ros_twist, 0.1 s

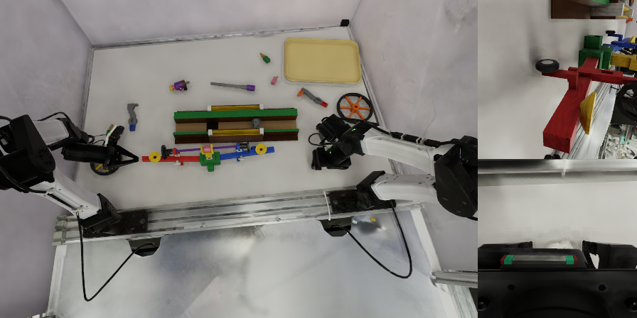R 131 -299 18, 1 11 -99, 3 99 11, 65. L 199 329 74, -3 -86 -50, -2 -50 86, 0. Camera -145 5 885, 36 -2 -93, -9 -100 -2

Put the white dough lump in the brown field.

right_twist: {linear: {x: -0.001, y: 0.000, z: -0.007}, angular: {x: -0.04, y: 0.03, z: 0.00}}
right_gripper: {position: 0.066}
left_twist: {linear: {x: 0.000, y: 0.000, z: 0.000}, angular: {x: 0.00, y: 0.00, z: 0.00}}
left_gripper: {position: 0.000}
